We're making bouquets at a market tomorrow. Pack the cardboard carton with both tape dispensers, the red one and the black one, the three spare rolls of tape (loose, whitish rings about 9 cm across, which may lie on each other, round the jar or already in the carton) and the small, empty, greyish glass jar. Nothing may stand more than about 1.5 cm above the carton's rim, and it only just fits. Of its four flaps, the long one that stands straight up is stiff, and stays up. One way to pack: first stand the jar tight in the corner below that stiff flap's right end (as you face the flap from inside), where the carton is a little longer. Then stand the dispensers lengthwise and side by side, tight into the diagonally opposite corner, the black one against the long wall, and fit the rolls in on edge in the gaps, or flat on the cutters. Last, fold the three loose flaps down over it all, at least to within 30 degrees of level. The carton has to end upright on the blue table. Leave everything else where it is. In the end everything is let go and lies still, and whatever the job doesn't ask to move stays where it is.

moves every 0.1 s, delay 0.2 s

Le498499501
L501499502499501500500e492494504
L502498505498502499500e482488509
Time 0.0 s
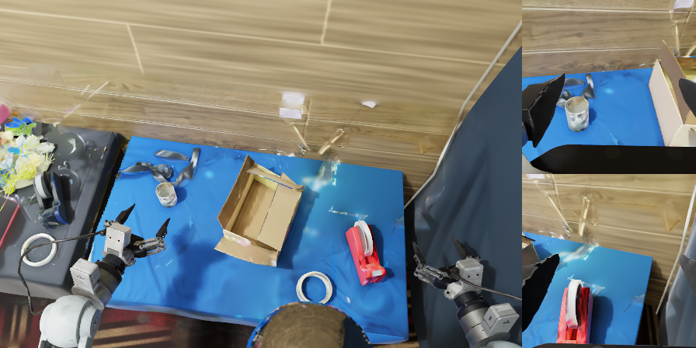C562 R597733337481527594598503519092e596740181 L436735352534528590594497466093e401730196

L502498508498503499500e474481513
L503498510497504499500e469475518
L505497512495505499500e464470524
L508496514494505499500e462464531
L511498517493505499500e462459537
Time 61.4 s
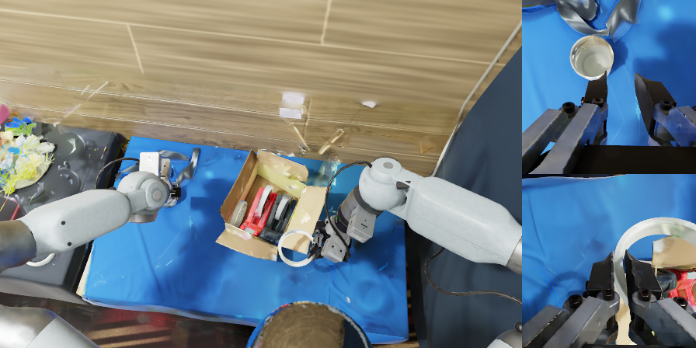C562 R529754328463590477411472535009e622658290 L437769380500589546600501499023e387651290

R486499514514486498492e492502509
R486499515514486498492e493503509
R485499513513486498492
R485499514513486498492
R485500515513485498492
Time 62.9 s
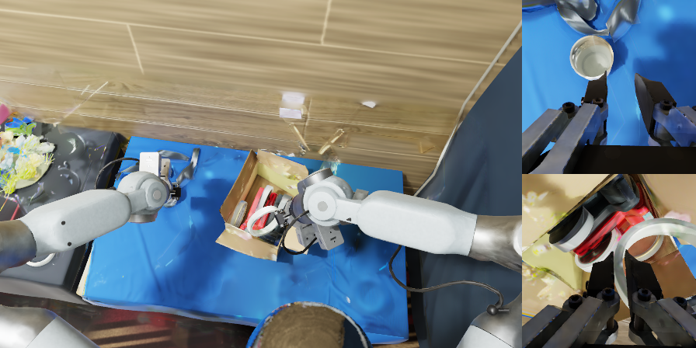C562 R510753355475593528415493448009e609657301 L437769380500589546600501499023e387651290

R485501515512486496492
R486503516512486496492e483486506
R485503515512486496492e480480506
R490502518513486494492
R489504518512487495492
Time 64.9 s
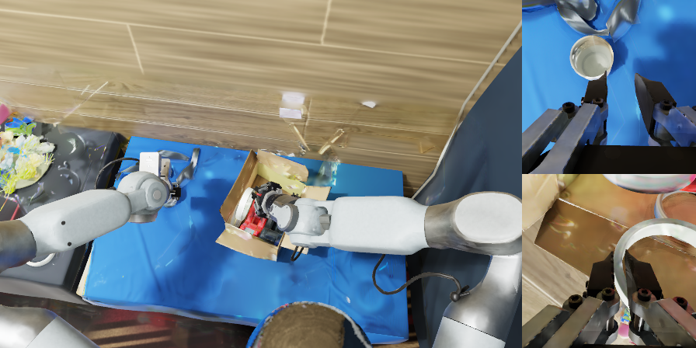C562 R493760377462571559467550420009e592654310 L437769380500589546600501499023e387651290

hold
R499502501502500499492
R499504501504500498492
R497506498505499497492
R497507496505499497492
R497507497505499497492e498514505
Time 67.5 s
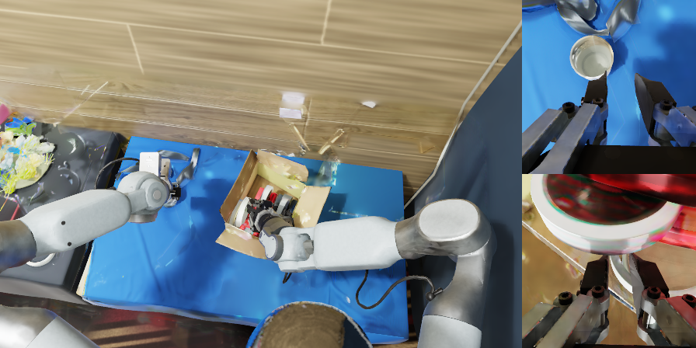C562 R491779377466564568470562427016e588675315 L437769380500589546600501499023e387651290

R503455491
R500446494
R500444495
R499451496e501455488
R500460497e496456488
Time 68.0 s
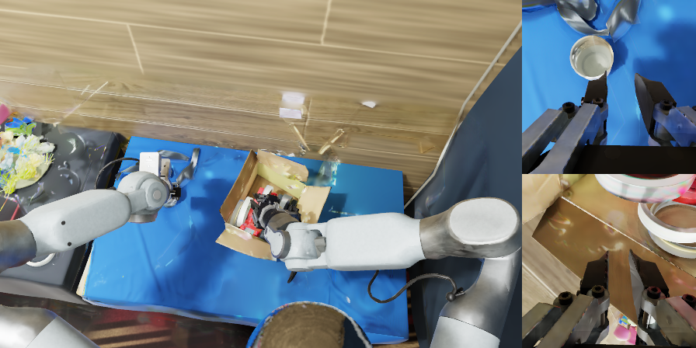C562 R493759373466565568470561427016e595664311 L437769380500589546600501499023e387651290

R500479498
R500494498
R500502497
R500502497
R500502498
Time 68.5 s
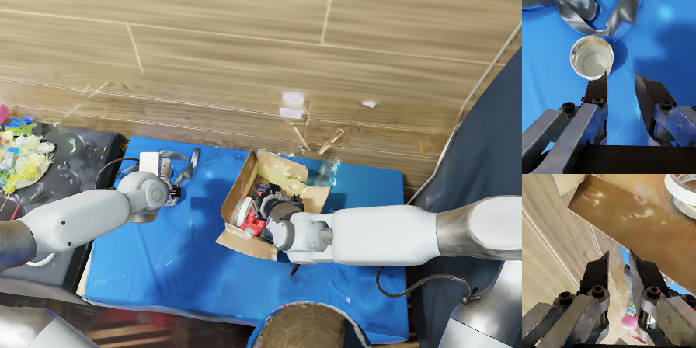C562 R493746373465564569470562427016e595651307 L437769380500589546600501499023e387651290

hold
hold
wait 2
R510503500498502500500e505498497
R539512501493505500500e519493486
R574521500487510501500e539488471
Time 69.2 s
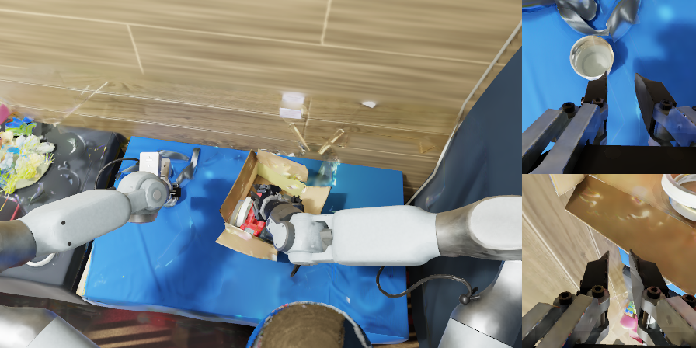C562 R493747372466565568470561427016e597650306 L437769380500589546600501499023e387651290

R599526493482515504500e552487457
R602525479479517509500e557489447
R591521468479517513500e555494441
R569516463481515515500e547500444
R545510466486512514500e535504453
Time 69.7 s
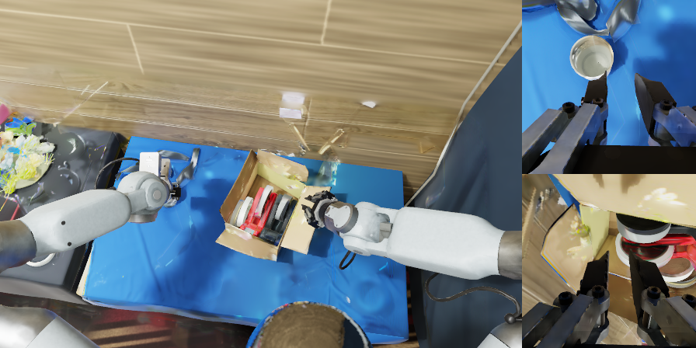C562 R531758366471580553451535420016e616645290 L437769380500589546600501499023e387651290

R524504478492507510500e521504469
R509501490497503505500e509502486
R502500499
R500500500
hold
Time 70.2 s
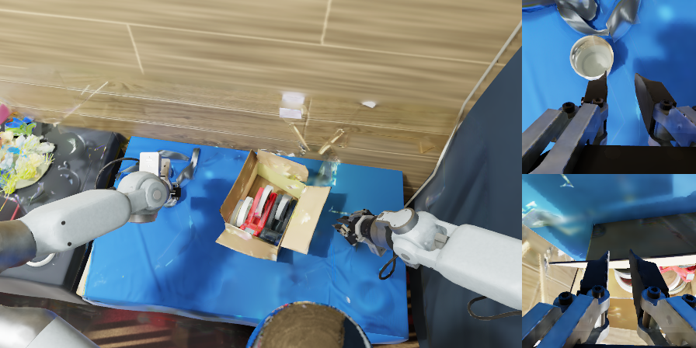C562 R548762355464583542436511424016e629646273 L437769380500589546600501499023e387651290

hold
L498513506
L496526513
L495523511
L496522513
L499527517
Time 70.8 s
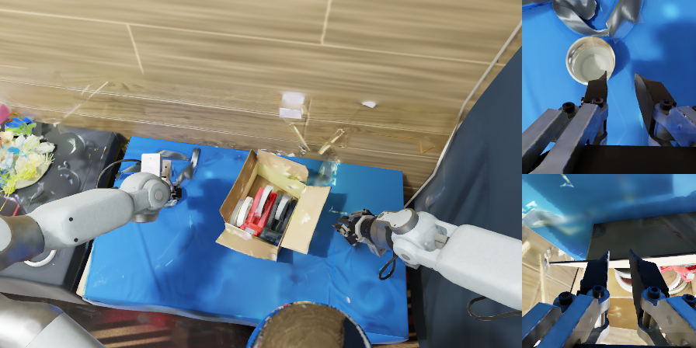C562 R548762355464583542436511424016e629646273 L437775383500589545600500499023e389653294

L497525513
L497518510
L500515511
L500510507501499500477
L499503503501499500477
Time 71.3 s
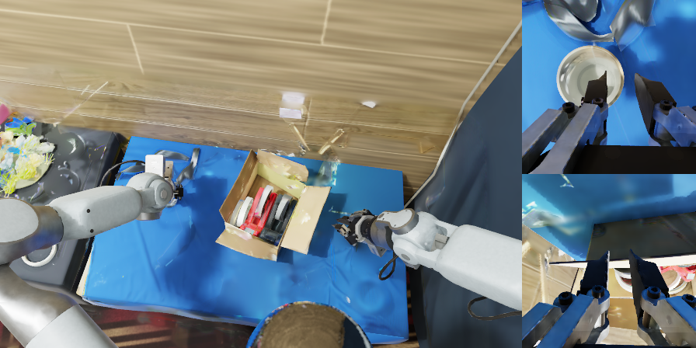C562 R548762355464583542436511424016e630646273 L436787389500589546600500499023e393657301

L500499501500500500484
L501500500500500500492
L501500501500500500492
L501500501500500500492
L500486500
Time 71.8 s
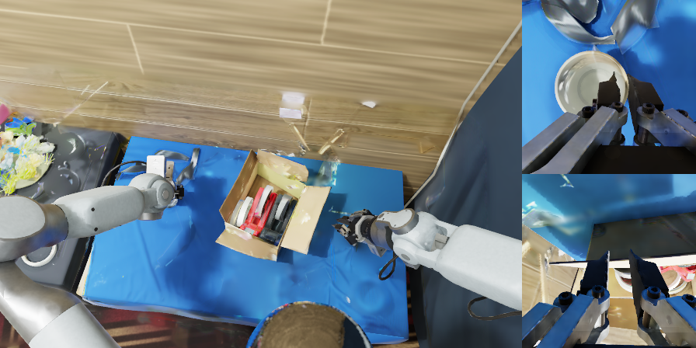C562 R548762355464583542436511424016e630646273 L436788390499589546600501500009e394658302

L500473500
L501458502
L503452501
L510449502
L516450503
L525453503
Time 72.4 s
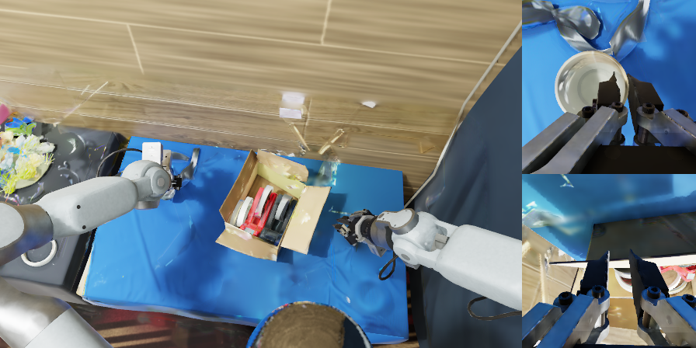C562 R548762355464583542436511424016e630646273 L436771390499589545600501500009e392651297

L529456504
L532458504
L531459505
L526465504
L519471504e505495501
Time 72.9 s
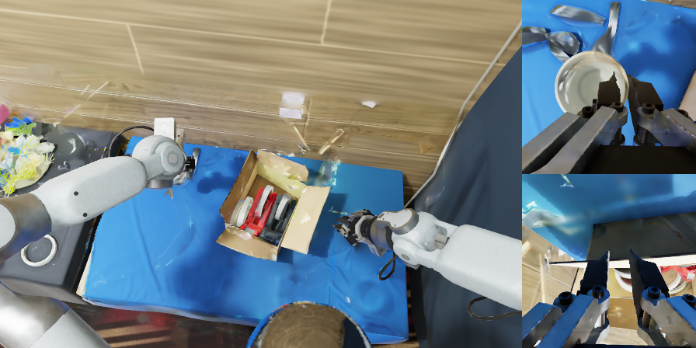C562 R548762355464583542436511424016e630646273 L449749391499589545600501500009e395642295

L509485503e500501500
L504494502
hold
hold
hold
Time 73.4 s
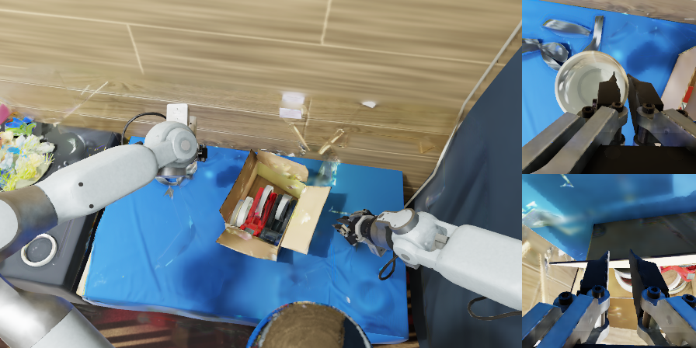C562 R548762355464583542436511424016e630646273 L456740392500589546600501500009e400639297

L508498504500502500492e505499504
L534494514501509503492e523494518
L569491523503517505492e547491533
L599492523503522505492e564492540
L609498513501523504492e569498539
L601502502500520502492e562503531
L568502498500513501492e541505518
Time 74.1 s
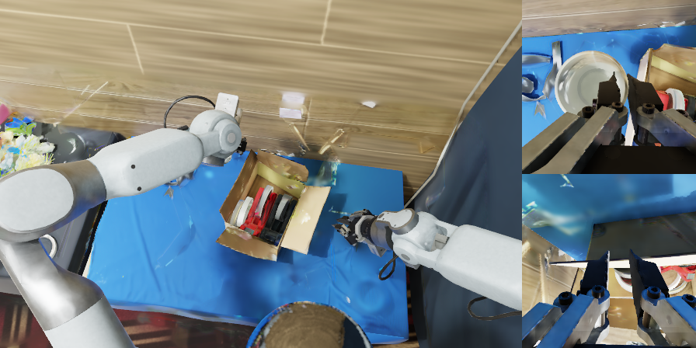C562 R548762355464583542436511424016e630646273 L486738399506588547596507475009e416636308

L527501500500505500492e517503508
L504500503
L499499503
hold
hold
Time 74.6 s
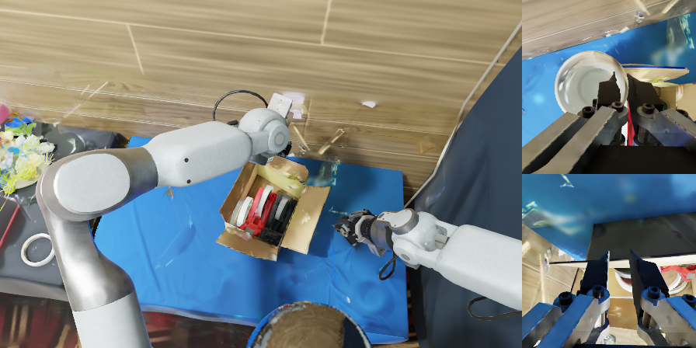C562 R548762355464583542436511424016e630646273 L509739399512588545591508460009e431637316

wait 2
L499515498
L499530496
L499539493
L500537494
L501531497
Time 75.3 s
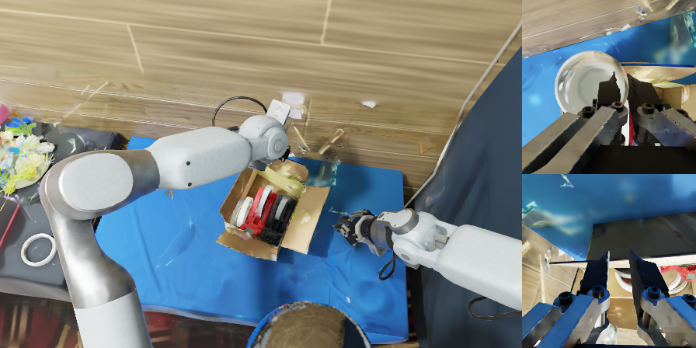C562 R548762355464583542436511424016e630646273 L508746399512588546591508460009e431640317

L500530498
L500527500
L499527502
L499527503e501520508
L499527504e501522508
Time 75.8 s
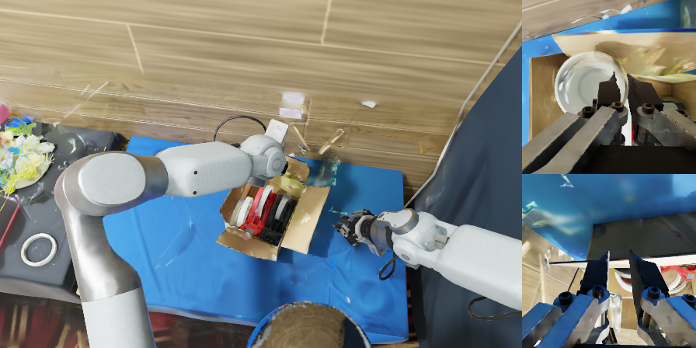C562 R548762355464583542436511424016e630646273 L508762398512588545591508460009e433648322

L499526504
L499525505
L499526505
L498526505
L499523505
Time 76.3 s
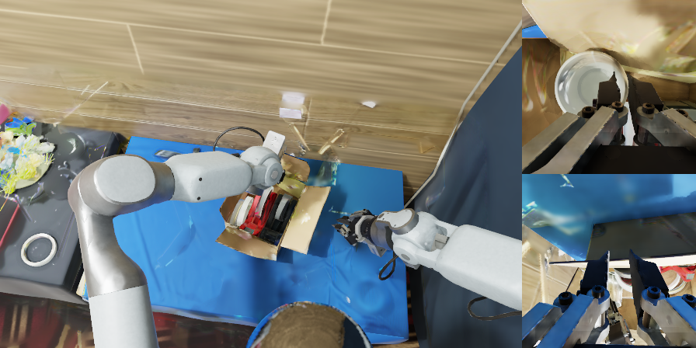C562 R548762355464583542436511424016e630646273 L507775399512589545591508460009e434657325

L500520505
L501517503
L500514503
L501508502500500500514e499511502
L501502502501500500505e497507501
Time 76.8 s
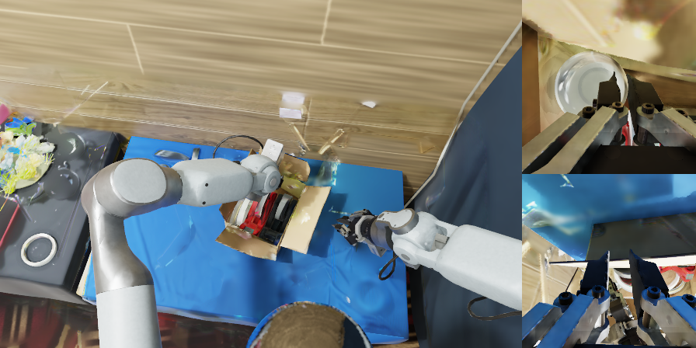C562 R548762355464583542436511424016e630646273 L507786401512589545591508460009e437664327

hold
L500501498
L500501498
L500501498
L499488493
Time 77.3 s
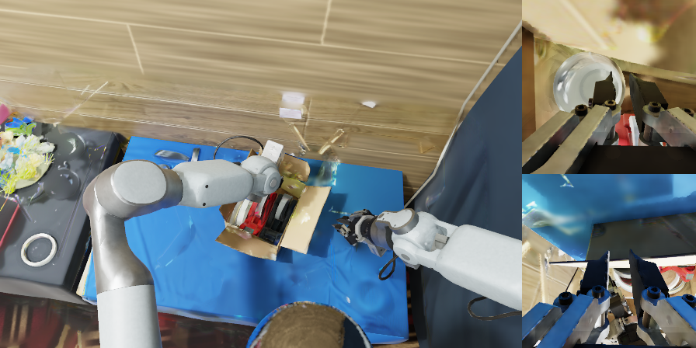C562 R548762355464583542436511424016e630646273 L507787402512588546591509460014e436665327

L497476487
L499458490
L501450493
L501442497500500500515
L501440498500500500515
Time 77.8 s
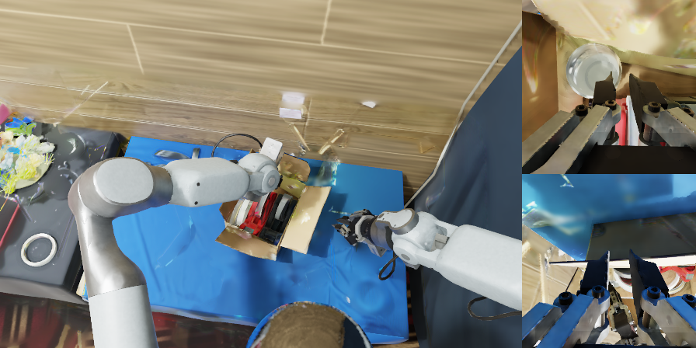C562 R548762355464583542436511424016e630646273 L506776398511588545591509460014e432659325

L501447499501500500512
L500457499501500500505
L500478498
L500492500
hold
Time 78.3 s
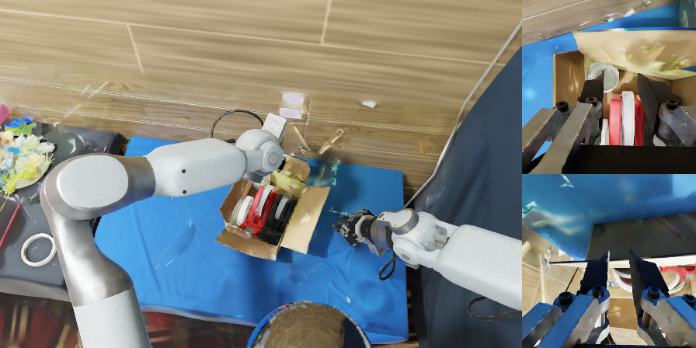C562 R548762355464583542436511424016e630646273 L506752397511588546591509460028e428646319

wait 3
L495499502e497500499
L484498506501497499500e489502497
L468495513502493499500e479504494
L451494517503490499500e469506490
L438493518503487499500e461508485
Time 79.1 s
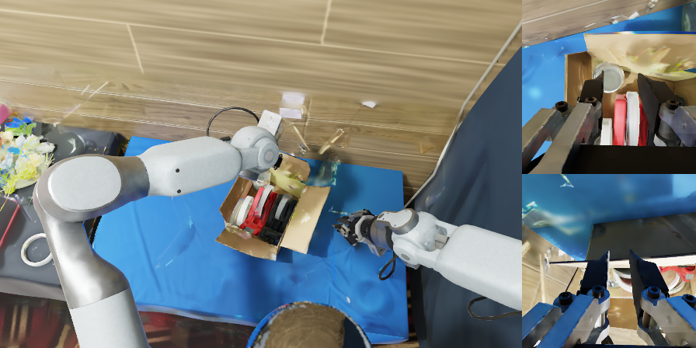C562 R548762355464583542436511424016e630646273 L502750398511588546593508463028e424646317

L425493517504485498500e454511479
L414494514504483498500e448514473
L402497508504480498500e445518466
L396500500504478498500e445521460
L392503490504478498500e446524453
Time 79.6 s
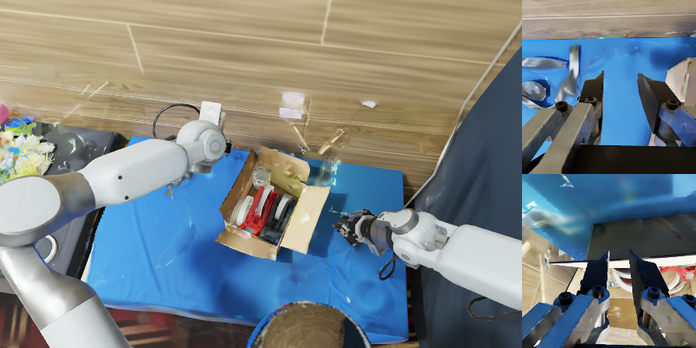C562 R548762355464583542436511424016e630646273 L464748405499585553599508489028e403652306

L390507479503477497500e449527446
L389513468502475497500e453531441
L394517458502475498500e460533438
L402520449501476498500e467535435
L410523441500476497500e475535433
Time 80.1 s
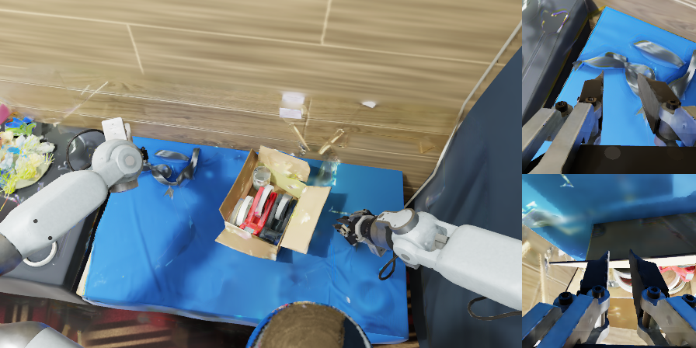C562 R548762355464583542436511424016e630646273 L407752395479582553595504532028e378665280

L419524436500476497500e482535433
L430526432500478498500e489533435
L441525432500479498500e496531438
L453526434499481497500e501530444
L464524440499483497500e505527451
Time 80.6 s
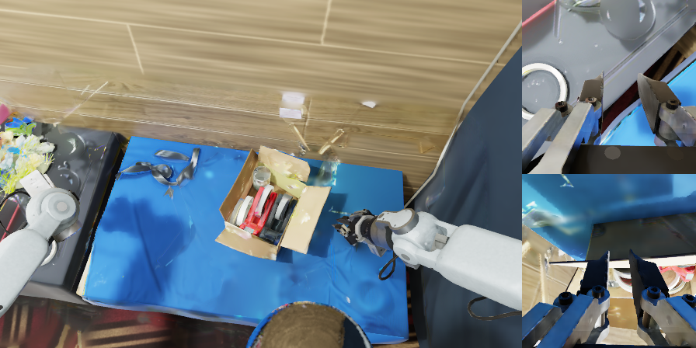C562 R548762355464583542436511424016e630646273 L364764362462584540573501568028e368682247

L471520447499485498500e507522459
L480516457499489498500e507517467
L487511468499492499500e506513476
L493506482500495500500e504507486
L498501495e502503495
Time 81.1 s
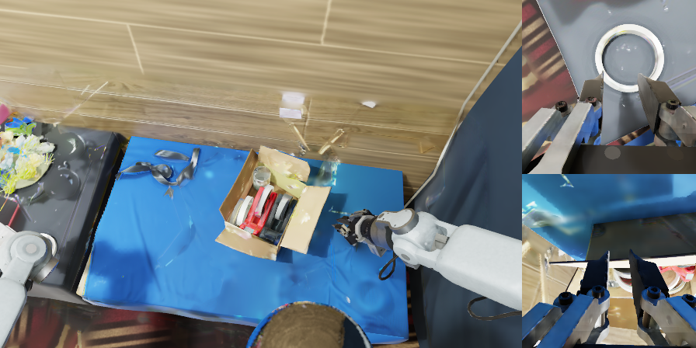C562 R548762355464583542436511424016e630646273 L347776332456586525552501585028e370694225

hold
hold
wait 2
L491511505
L483523509
L483521505
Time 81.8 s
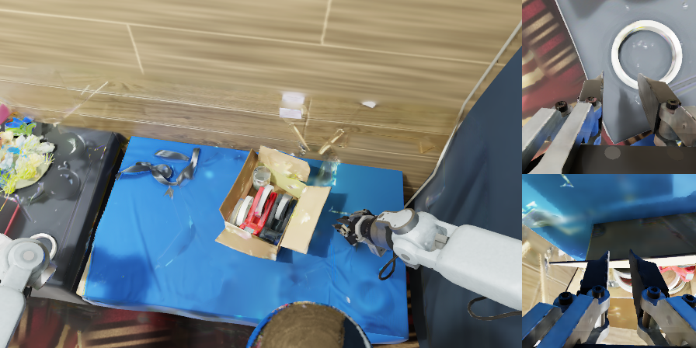C562 R548762355464583542436511424016e630646273 L347777331456586526551500586028e371695223

L484522504
L485527508
L486524504
L489518501
L492517503
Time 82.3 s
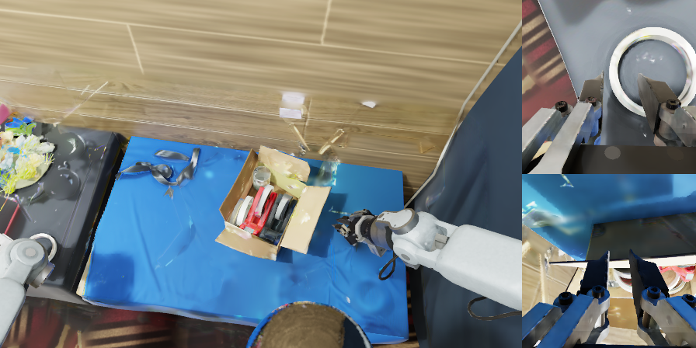C562 R548762355464583542436511424016e630646273 L339790335456586526551500586028e369692230

L495512501499500500472
L497504499499500500472
L499500500500500500480
L500500501500500500492
L500500501500500500492
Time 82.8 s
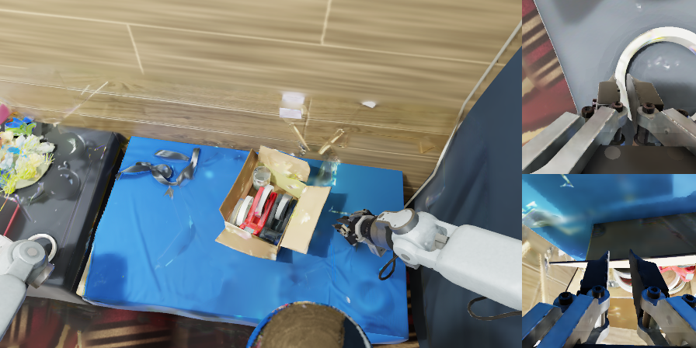C562 R548762355464583542436511424016e630646273 L337794336456586525551501586009e368690234

L500500501500500500492
L500484500
L500468500
L500461503
L501462504
L501478502
L502492502
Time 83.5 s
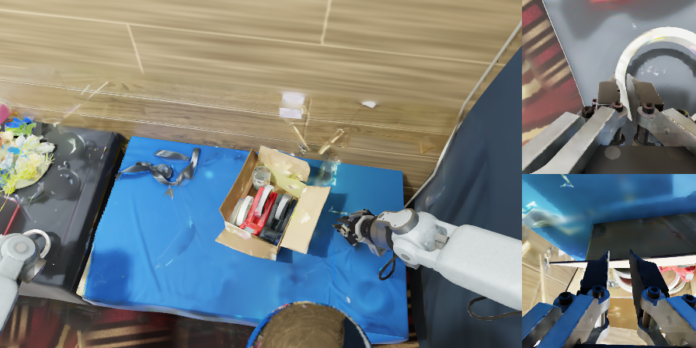C562 R548762355464583542436511424016e630646273 L337783335456586524551501586009e369692229

hold
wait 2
L504497507501502500492e499498503
L516487527502508501492e497492513
L535472553504516503492e495485527
L559460576506525504492e494478540
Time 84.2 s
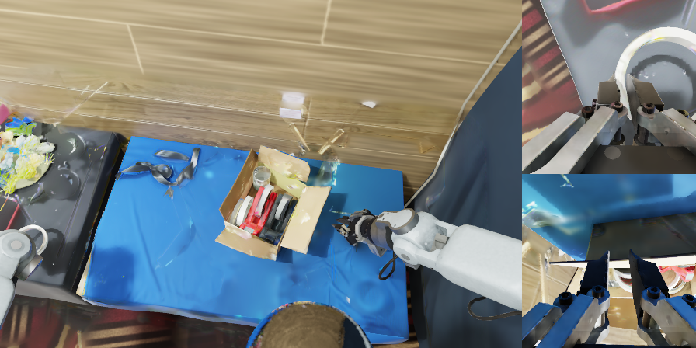C562 R548762355464583542436511424016e630646273 L339777340457586528554500584009e369691232

L584453586507532505492e496472550
L609452586506537505492e501467559
L634455577505541505492e507466565
L653462560504543505492e514465568
L664470536502544505492e521465568
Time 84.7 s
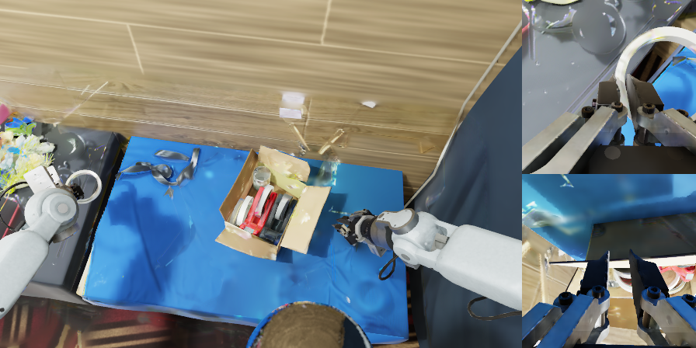C562 R548762355464583542436511424016e630646273 L378757377472579554588499548009e368680252

L600486513501527503492e515480540
L599491499500527502492e518482537
L623496486498534503492e528477548
L651495469497541504492e537474558
L623503456496535504492e536480547
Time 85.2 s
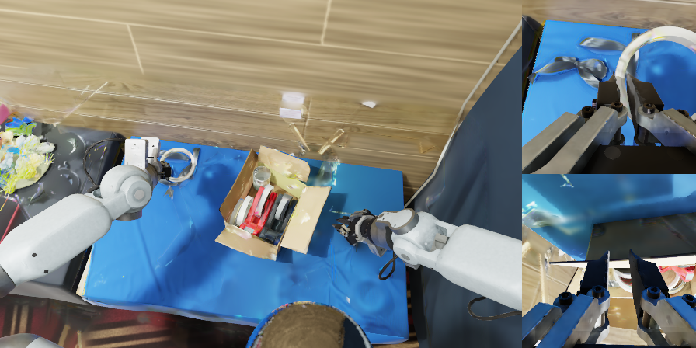C562 R548762355464583542436511424016e630646273 L442747390505577563599504488009e376667278

L597507453496529503492e532485537
L568506459497521502492e526489526
L539505473498513502492e516494515
L515502489500505501492e507498506
L503500499
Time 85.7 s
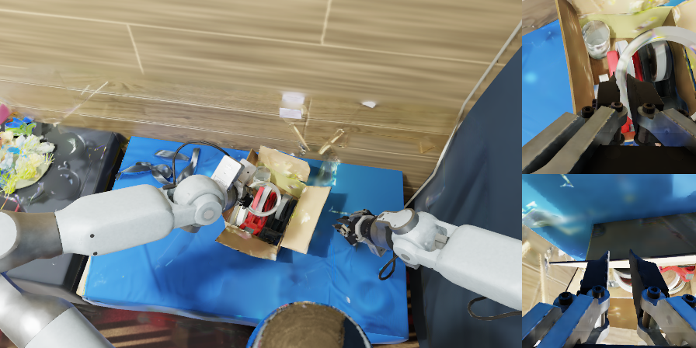C562 R548762355464583542436511424016e630646273 L494748371531582549580506440009e391658299

hold
hold
hold
L500515501499500500492
L501530501
L500526499
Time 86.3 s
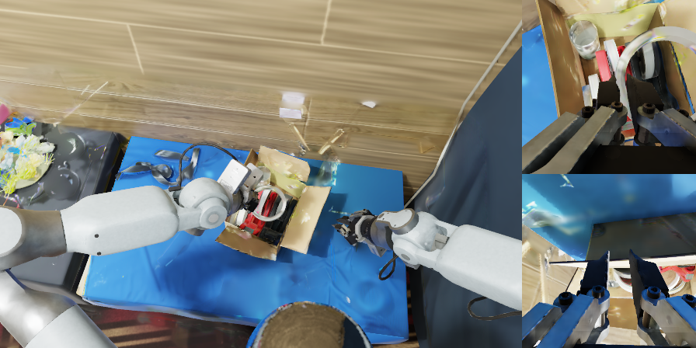C562 R548762355464583542436511424016e630646273 L497749370532582548578506438009e393657301

L500525499498501501492e510497509
L501529502e513498511
L498527501
L499524498
L501523498
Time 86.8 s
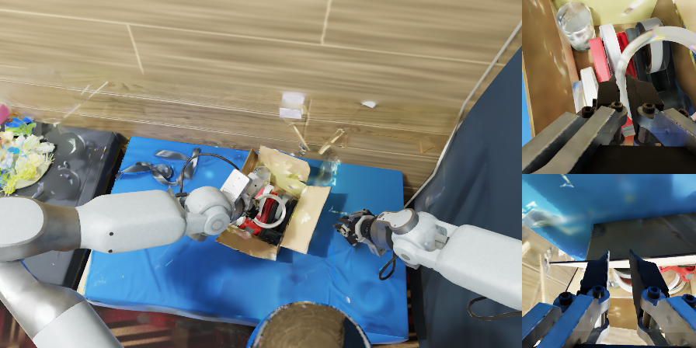C562 R548762355464583542436511424016e630646273 L497763370532583546578505437009e397660305

L500527496
L501525496
L502520497
L501516496
L499509499500499500514
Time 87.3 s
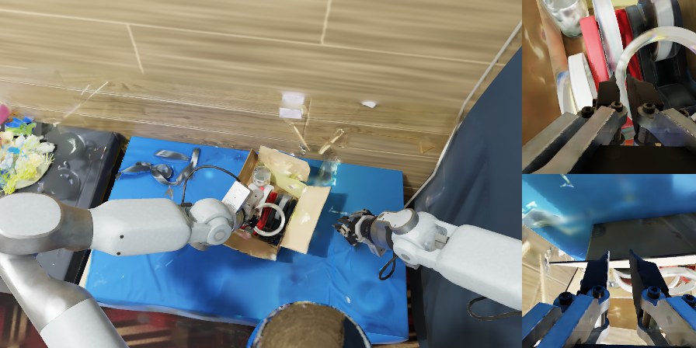C562 R548762355464583542436511424016e630646273 L498774369532583546578505437009e399664309

L497505500500499501509
L497502501500500501507
hold
hold
hold
